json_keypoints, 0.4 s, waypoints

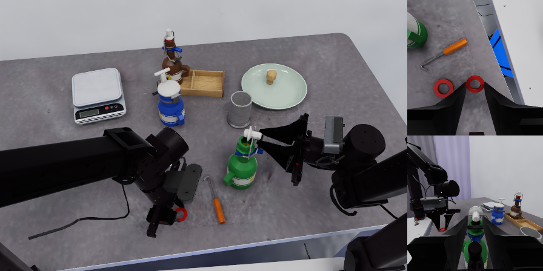R 262 -148 189, 37 93 6, 93 -37 -1, 29. L 174 45 59, -9 -29 -95, -94 35 -2, 33. Camera -117 14 717, 60 -6 -80, -10 -100 0
{"right": {"points": [218.0, -259.1, 181.4, 239.3, -138.8, 189.2, 285.0, -156.8, 188.9]}, "left": {"points": [185.0, 80.7, 173.0, 149.0, 54.8, 58.4, 198.9, 36.1, 59.3]}}

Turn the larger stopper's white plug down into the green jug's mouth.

{"right": {"points": [219.7, -258.0, 181.9, 248.9, -140.7, 189.6, 278.9, -152.6, 189.4]}, "left": {"points": [198.9, 107.6, 179.4, 162.7, 36.8, 86.5, 208.3, 29.0, 86.3]}}
